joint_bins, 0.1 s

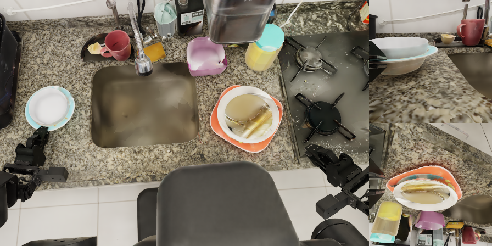R joints 56 -25 -46 -127 41 -47 34, 258 -340 132, 71 41 -57, 50 28 82, 13. L joints -1 88 -59 -95 -10 2 37, 401 482 40, 93 -17 -34, -33 6 -94, 4. Camera 96 39 957, 31 -2 -95, -7 -100 0

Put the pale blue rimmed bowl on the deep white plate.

128 128 128 128 128 128 128 31 128 128 128 128 129 127 131 0
